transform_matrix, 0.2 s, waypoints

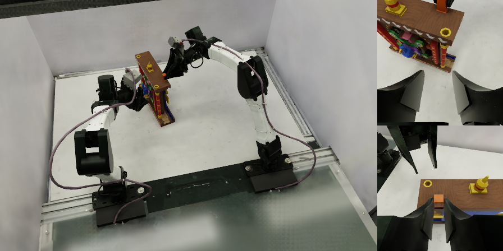R 390 37 251, -22 96 -19, 98 22 0, 15. L 322 151 208, 54 -77 -34, -82 -58 0, 50. Camera -595 162 1148, 61 -14 -78, -22 -98 0
right matrix: -0.042 0.975 -0.217 0.390 0.183 0.221 0.958 0.037 0.982 0.000 -0.188 0.251; gripper: 0.015
left matrix: 0.196 -0.816 0.544 0.322 -0.282 -0.578 -0.765 0.151 0.939 -0.004 -0.343 0.208; gripper: 0.050

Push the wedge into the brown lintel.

right matrix: -0.035 0.975 -0.220 0.390 0.187 0.223 0.957 0.037 0.982 -0.008 -0.190 0.249; gripper: 0.033
left matrix: 0.198 -0.816 0.544 0.322 -0.282 -0.579 -0.765 0.151 0.939 -0.002 -0.345 0.208
